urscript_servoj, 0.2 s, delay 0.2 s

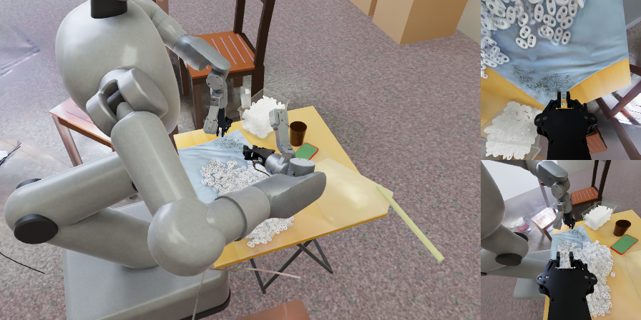R joints 32 70 -58 -99 53 6 64, 301 -135 261, -12 90 -41, 96 0 -29, 22. L joints -46 48 87 -101 25 24 -66, 304 194 43, -1 -1 -100, -85 53 0, 12. Camera 1 -889 1052, 23 66 -72, 94 -33 0
servoj([0.5527, 1.2175, -1.0108, -1.7255, 0.9244, 0.1015, 1.1137]) # right
rq_move(174) # right
servoj([-0.8088, 0.8443, 1.5235, -1.7606, 0.4320, 0.4113, -1.1598]) # left
rq_move(212) # left

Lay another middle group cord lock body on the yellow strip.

rq_move(172) # right
servoj([-0.7619, 0.9377, 1.5292, -1.7010, 0.4239, 0.2908, -1.0552]) # left
rq_move(235) # left
